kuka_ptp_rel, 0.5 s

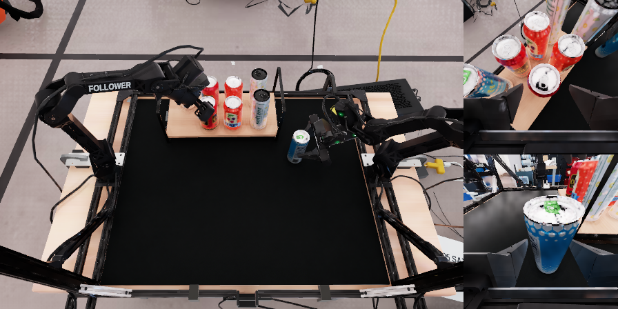R joints -37 65 8 24 -38 -21, 75 -185 77, -8 90 -42, 100 9 -1, 68. L joints 26 83 65 -39 -7 -11, 178 133 170, 35 -45 -82, -78 -63 1, 78. Camera -482 38 963, 51 0 -86, 0 -100 0

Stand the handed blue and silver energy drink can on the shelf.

R: PTP_REL {A1 0.12, A2 -5.15, A3 2.84, A4 -8.21, A5 0.05, A6 0.14}
R: GRIP(38.0)
L: PTP_REL {A1 -7.00, A2 0.85, A3 17.17, A4 -17.49, A5 5.21, A6 7.32}
L: GRIP(79.6)
